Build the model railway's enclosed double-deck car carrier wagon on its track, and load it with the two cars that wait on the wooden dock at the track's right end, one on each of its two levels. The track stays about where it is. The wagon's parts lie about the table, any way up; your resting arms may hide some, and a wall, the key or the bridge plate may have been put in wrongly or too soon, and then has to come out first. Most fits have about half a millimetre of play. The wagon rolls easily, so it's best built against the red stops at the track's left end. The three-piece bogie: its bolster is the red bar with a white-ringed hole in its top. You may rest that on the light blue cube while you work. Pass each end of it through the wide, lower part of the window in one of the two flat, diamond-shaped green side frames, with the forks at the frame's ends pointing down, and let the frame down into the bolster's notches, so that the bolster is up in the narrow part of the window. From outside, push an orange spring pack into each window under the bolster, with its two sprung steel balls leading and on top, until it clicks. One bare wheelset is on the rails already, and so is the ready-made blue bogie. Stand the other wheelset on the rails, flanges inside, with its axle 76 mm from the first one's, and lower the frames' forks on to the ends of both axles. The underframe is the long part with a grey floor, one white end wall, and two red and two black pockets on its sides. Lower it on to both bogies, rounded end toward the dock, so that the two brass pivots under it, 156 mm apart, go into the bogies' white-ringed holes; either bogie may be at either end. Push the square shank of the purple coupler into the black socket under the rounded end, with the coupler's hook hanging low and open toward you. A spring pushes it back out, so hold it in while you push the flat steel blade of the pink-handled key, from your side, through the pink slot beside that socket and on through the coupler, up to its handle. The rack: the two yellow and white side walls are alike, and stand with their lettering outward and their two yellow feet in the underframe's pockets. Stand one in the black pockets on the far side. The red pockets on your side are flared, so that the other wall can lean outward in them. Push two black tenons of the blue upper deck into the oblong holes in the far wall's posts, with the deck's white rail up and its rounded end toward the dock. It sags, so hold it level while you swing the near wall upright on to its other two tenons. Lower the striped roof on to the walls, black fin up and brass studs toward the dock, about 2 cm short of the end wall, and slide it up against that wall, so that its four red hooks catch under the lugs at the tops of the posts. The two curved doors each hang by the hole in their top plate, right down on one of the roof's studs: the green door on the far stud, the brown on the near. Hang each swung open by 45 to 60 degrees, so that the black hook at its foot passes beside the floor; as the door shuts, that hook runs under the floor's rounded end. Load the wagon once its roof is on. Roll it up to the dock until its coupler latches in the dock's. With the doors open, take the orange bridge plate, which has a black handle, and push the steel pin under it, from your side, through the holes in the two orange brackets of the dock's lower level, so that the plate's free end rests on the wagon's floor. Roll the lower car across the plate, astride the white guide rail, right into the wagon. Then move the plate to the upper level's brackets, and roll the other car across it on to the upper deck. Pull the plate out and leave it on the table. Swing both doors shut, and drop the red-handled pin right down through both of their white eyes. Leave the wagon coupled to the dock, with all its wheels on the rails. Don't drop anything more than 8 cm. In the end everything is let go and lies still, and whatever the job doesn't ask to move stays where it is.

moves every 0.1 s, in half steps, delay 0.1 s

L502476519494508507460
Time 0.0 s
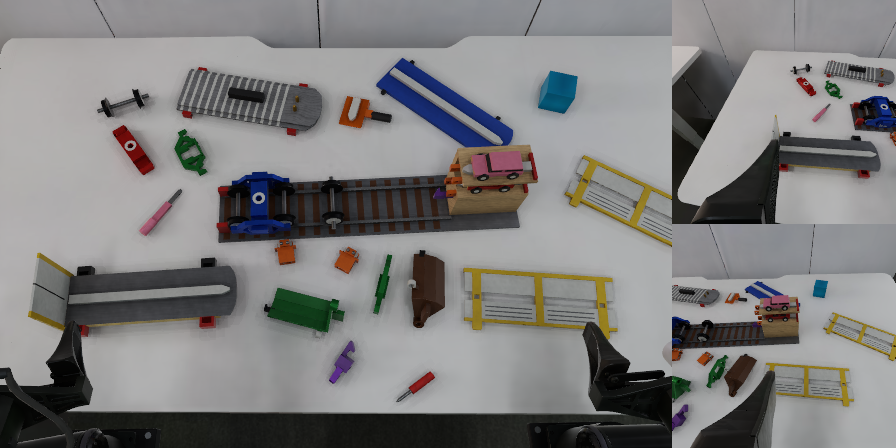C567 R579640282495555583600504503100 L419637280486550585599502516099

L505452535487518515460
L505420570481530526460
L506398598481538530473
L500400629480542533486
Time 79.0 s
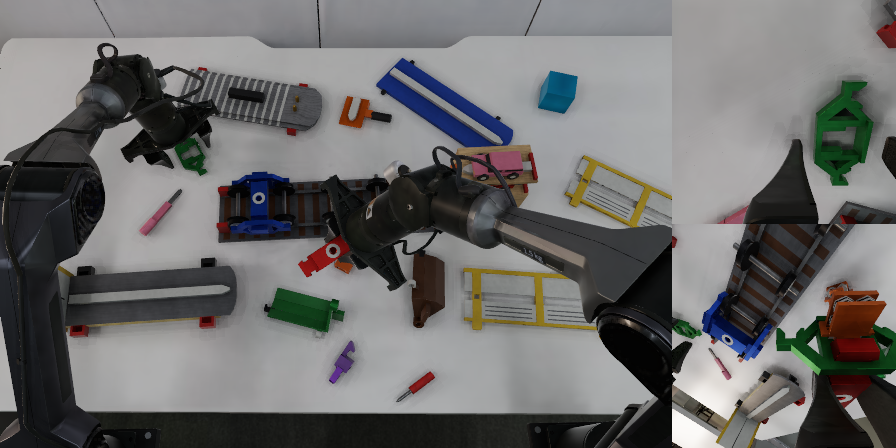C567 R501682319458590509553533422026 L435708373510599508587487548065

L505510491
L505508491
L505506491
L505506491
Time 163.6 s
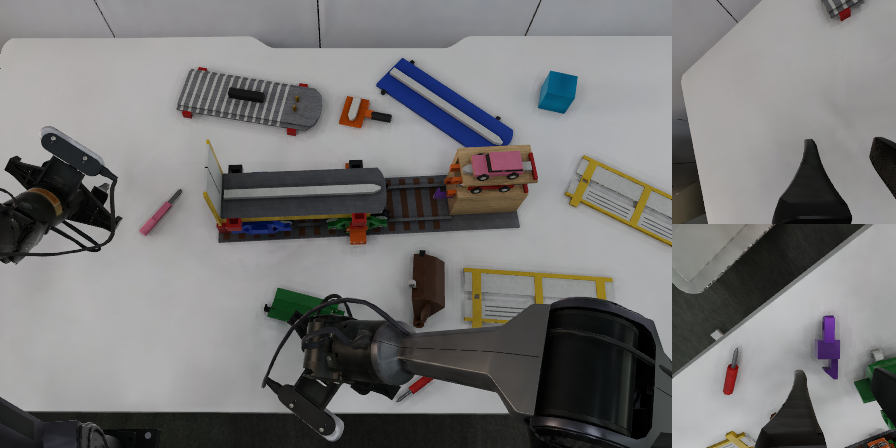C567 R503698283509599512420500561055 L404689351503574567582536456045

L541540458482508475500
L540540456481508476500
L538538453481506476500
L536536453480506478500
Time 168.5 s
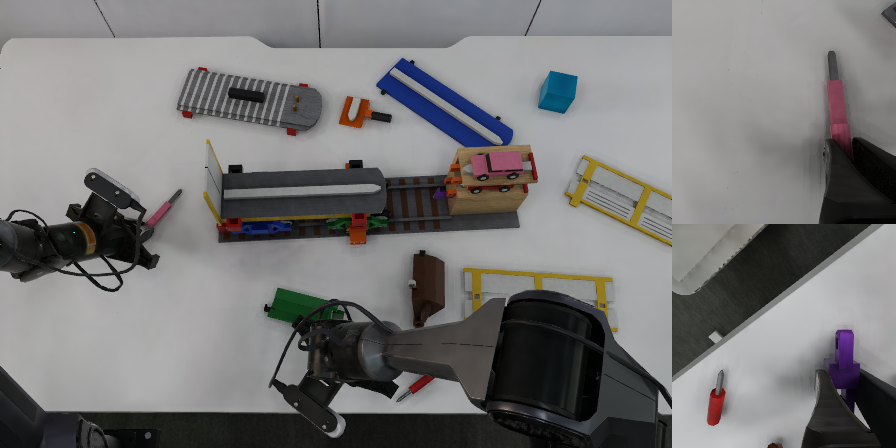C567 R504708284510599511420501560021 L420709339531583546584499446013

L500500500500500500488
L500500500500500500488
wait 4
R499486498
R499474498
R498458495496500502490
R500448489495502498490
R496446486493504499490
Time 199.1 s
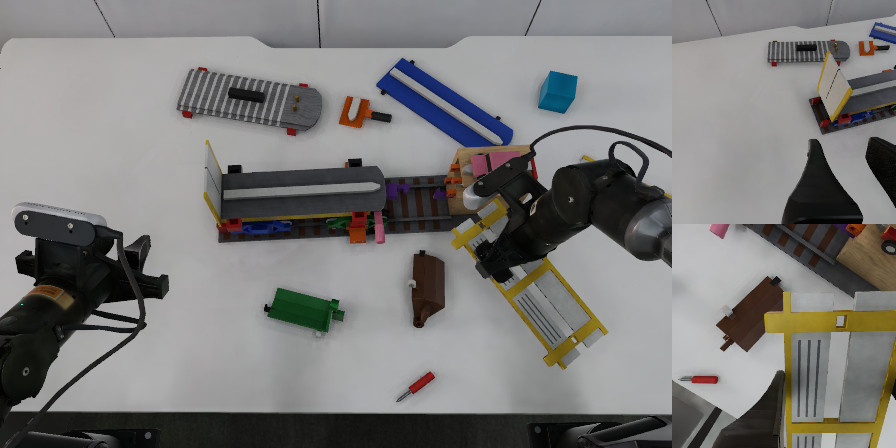C567 R559680317489599505585507552084 L436654313516564575598499480039

R450458511485578526490
R447462508483576527490
R443470504478574529490 L515502495500512504500
R439478501474572529490 L529502492500524511500
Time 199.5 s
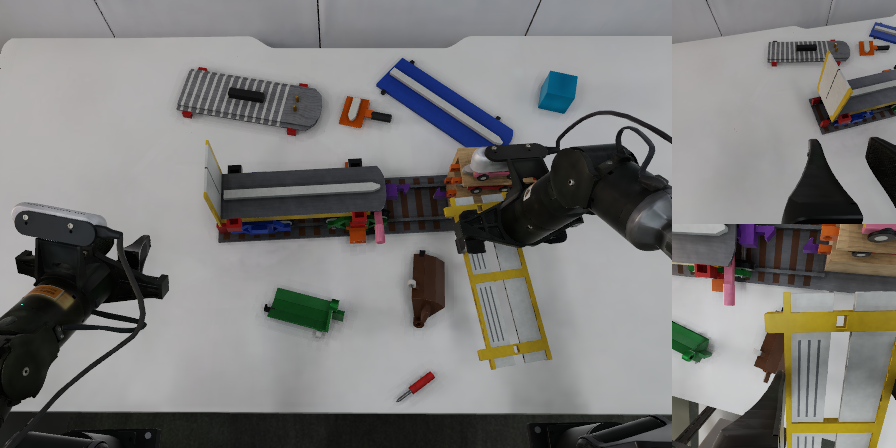C567 R552675319479598505597520510084 L436654313516564575598499480039

R436486498469572529490 L548508485501542522500
R431490493465570529490 L564512481500554529500
R428492490462568528490 L574518474500564535500
R426494487457564528490 L577520471500568539500
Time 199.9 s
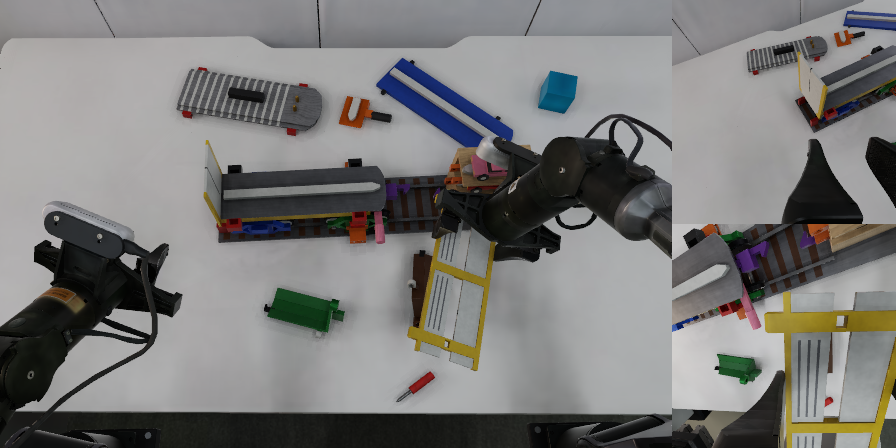C567 R544675318467595500589531467084 L444655311525565572591510459039

R425496483455562527490 L575522471504570544500
R424498481453560527490 L572520470507570545500
R420500478449560527490 L570516471513570545500
R420502478446558526490 L568514470515570544500
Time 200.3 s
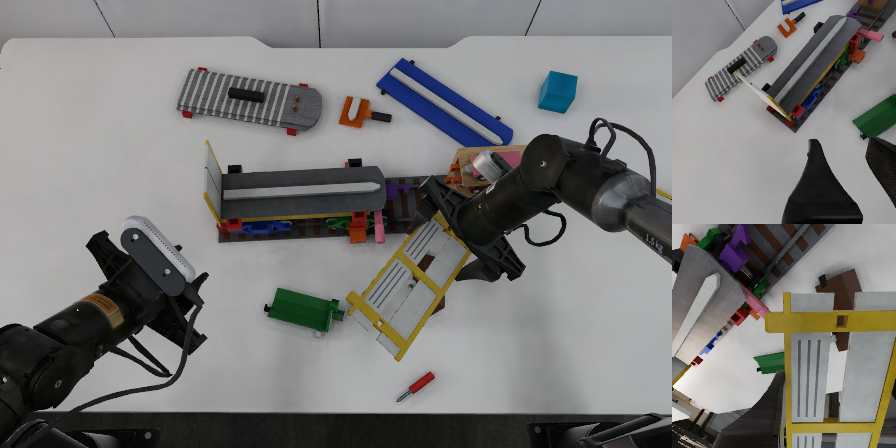C567 R533677315455589492567527431084 L456659306536571561564529429039

R422504473442556523490 L564514472517570543500
R424504470440554522490 L564512472520570541500
R426506467437552521490 L562510473522570540500
R426506465437552521490 L562508473526568539500
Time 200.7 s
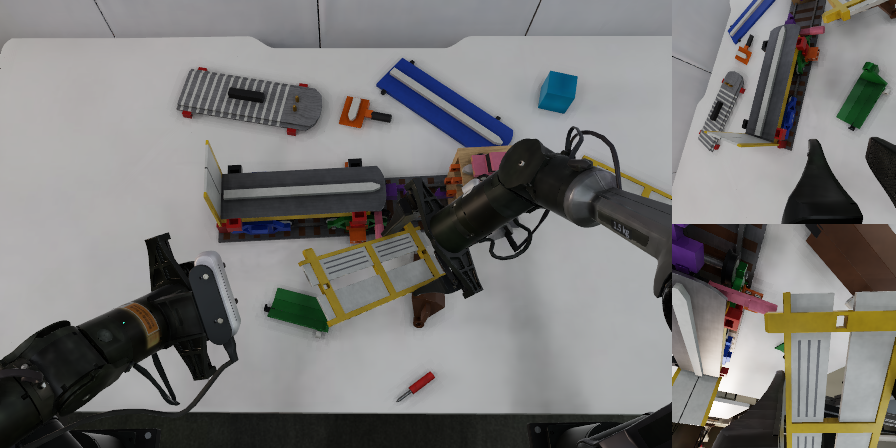C567 R522680312442580484538508408084 L467661300541575552523547415039

R431506467439548520490 L563504474528568538500
R434506470441546520490 L562504477530568537500
R446502478450538516490 L564502481532566538500
R454498481458532514490 L564502481534566537500
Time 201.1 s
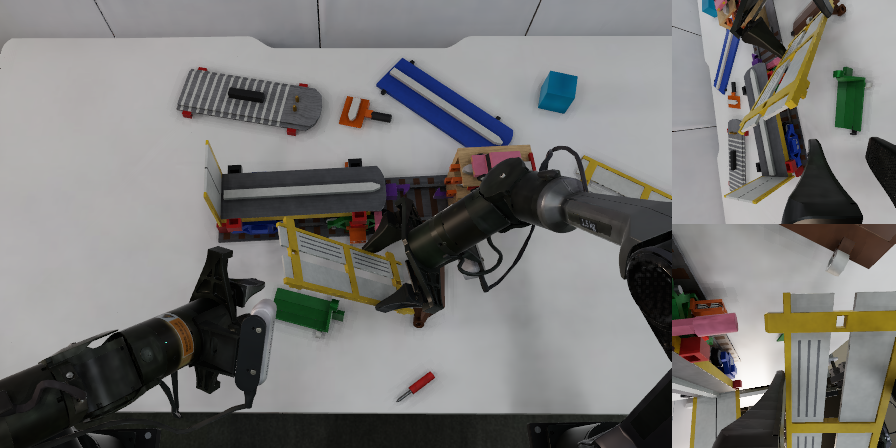C567 R514683308432570478514483402084 L476663296544576547485558420039

R468490486473518512490 L566498491539564538500
R478486490484508509490 L565498498541562539500
R484484494492502508490 L564496511540554535500
R486484493494500507490 L559496520538546531500
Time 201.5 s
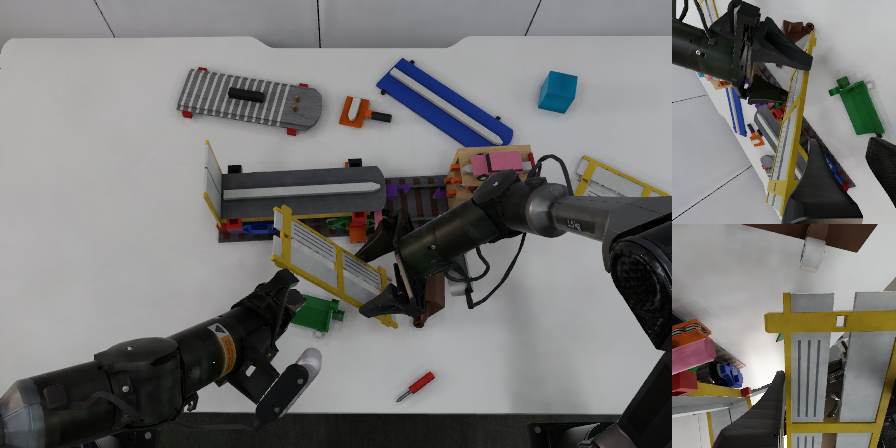C567 R509685306427564478501468405084 L488664293545577545442564449039

R489484494494500507490 L548500525529532526500
R489484494496500506490 L537502525524522520500
R489486496496500506490 L524504520515512513500
R493490499 L515506515510506507500
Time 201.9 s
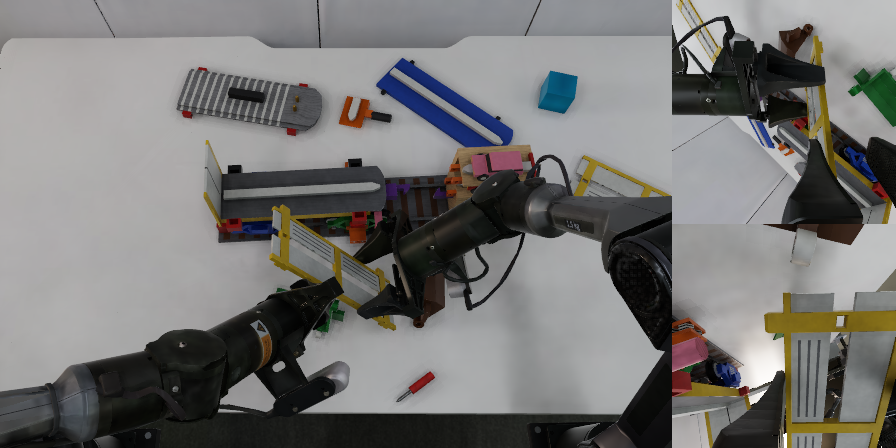C567 R509685305426563477501466406084 L495665296544576548428562469039

R496492500 L509502511
R499496503 L508500508
R499498503 L507498506
R499498503 L506498504
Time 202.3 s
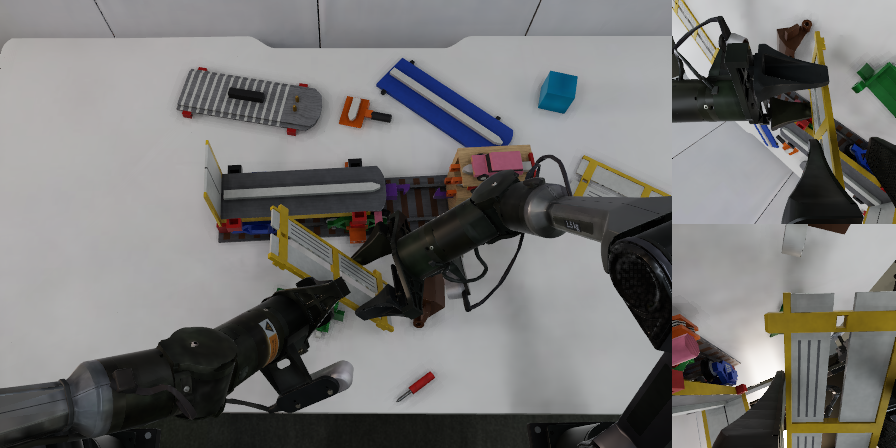C567 R508684305425562476501465406084 L496666297543575549425560474039

R499498503 L508498503
R499498503 L508498503
L506496504
L503498503
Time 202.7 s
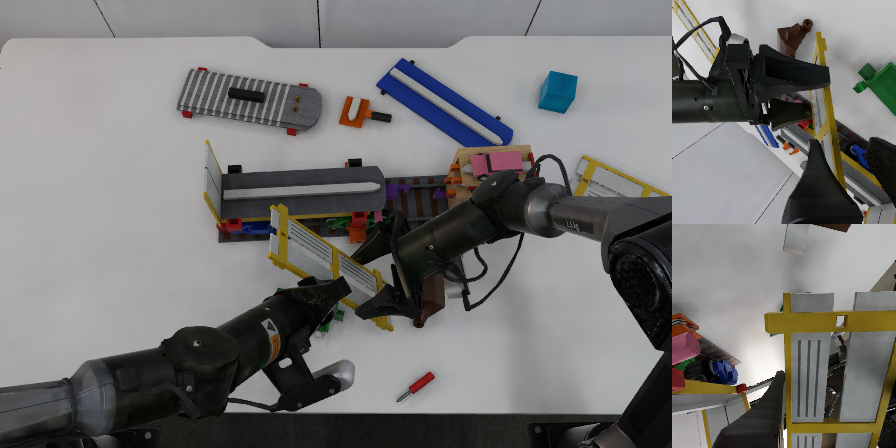C567 R508684305425562476501465406084 L496666297543575549425561474039

hold
hold
hold
hold
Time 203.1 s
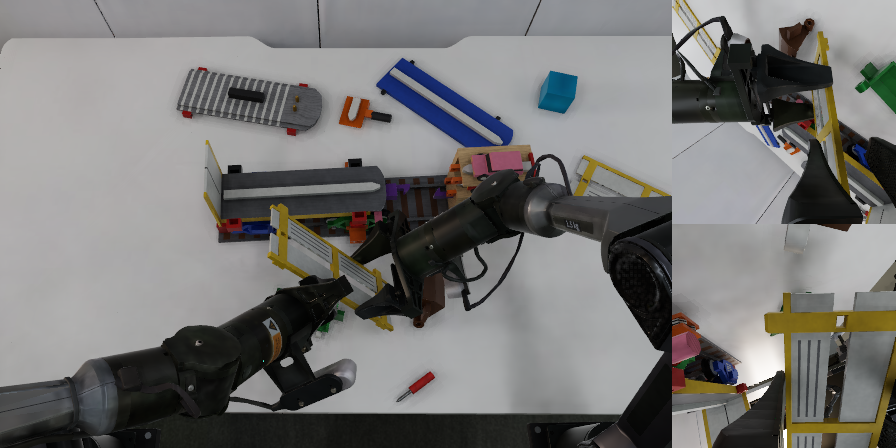C567 R508684305425562476501465406084 L496666298543575550425561474039

L503506503
L510514507497498499500
L514522511
L518524512
L514518511
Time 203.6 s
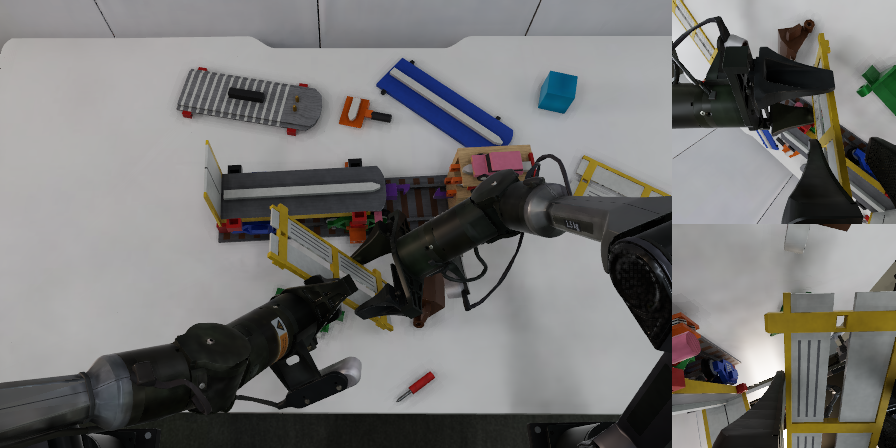C567 R508684305425562476501465406084 L498668298543576549425560473039

L511514510
L509512509
L509512509
L508512508
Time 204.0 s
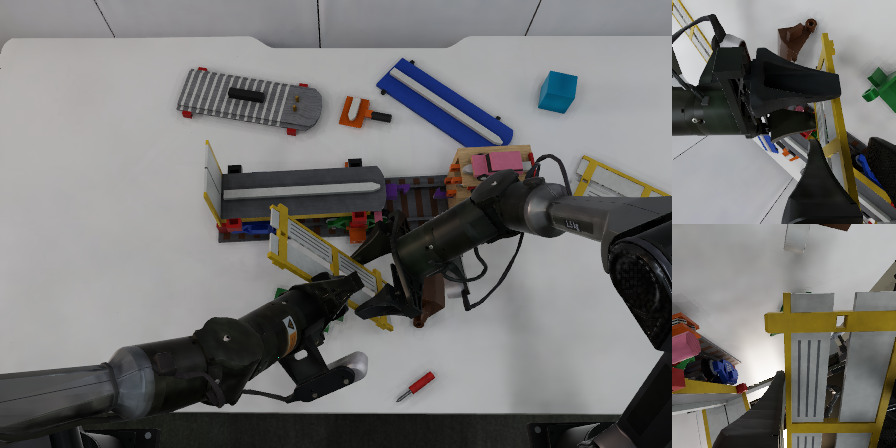C567 R508684305425562476501465406084 L500671300543576549425560473039

L508510508
L509512509
L508508508
L504504505
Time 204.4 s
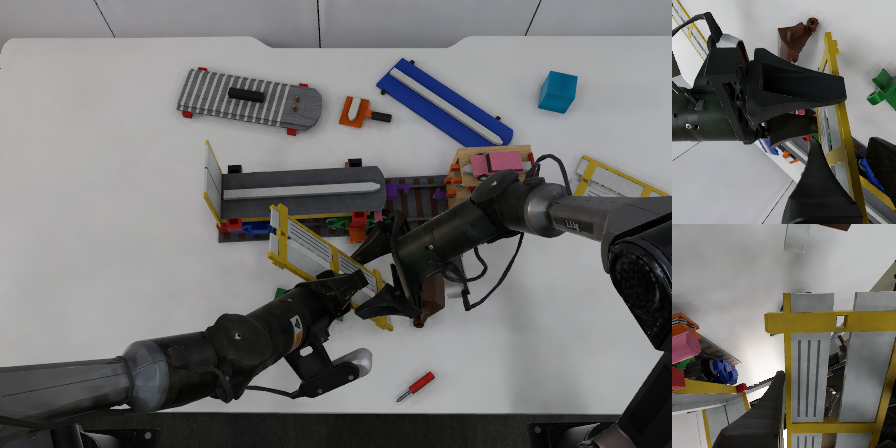C567 R508684305425562476501465406084 L501673301543576549425560473039

hold
hold
hold
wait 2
L500502500500500500461
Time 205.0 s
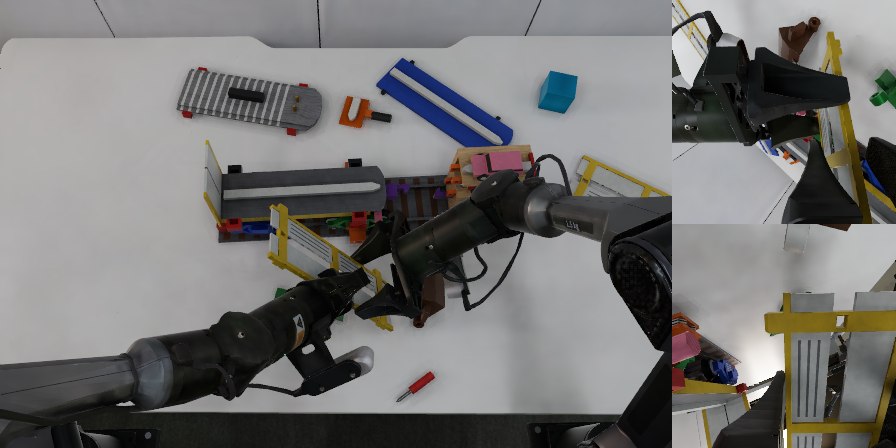C567 R508684305425562476501465406084 L502673302544576549425561473039

L500502500500500500461
L499500498500500500476
L502498499499500498495
L500498500500500500495
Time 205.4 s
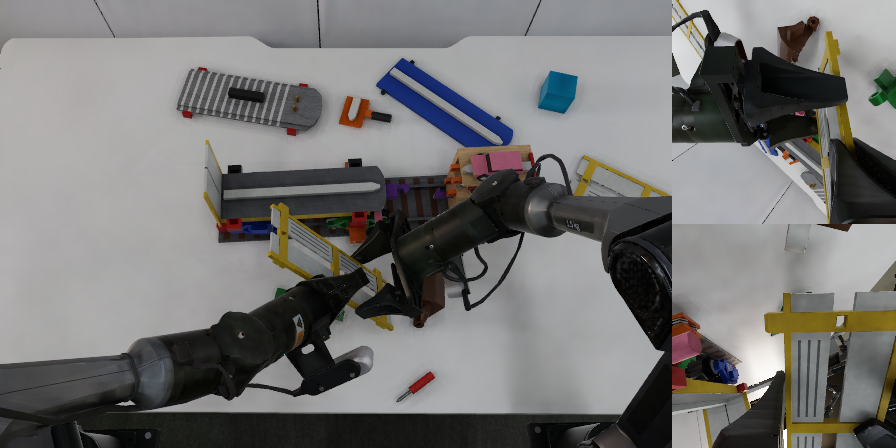C567 R508683305425562476501465406085 L501674302543576549425561473006

L500498500500500500495
hold
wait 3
R503500501
R505502502
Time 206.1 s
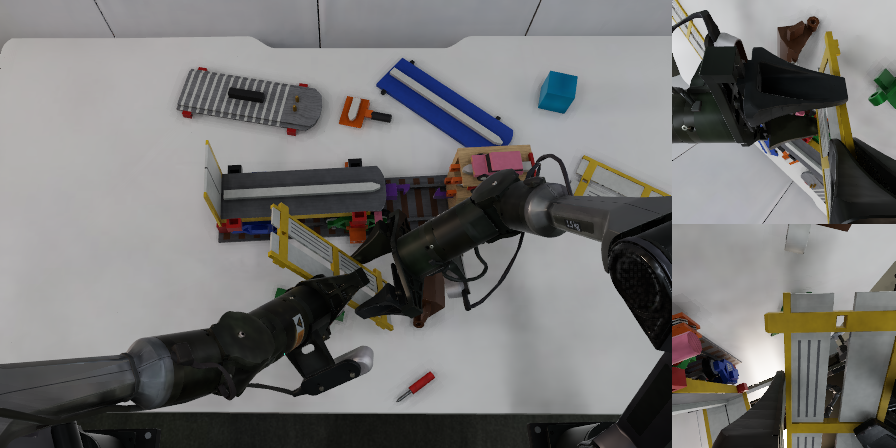C567 R508683305425562476501465406085 L501674302543576549425560473006

R505502502500500500516
R505502502500500500516
R505502502500500500513
R505502502
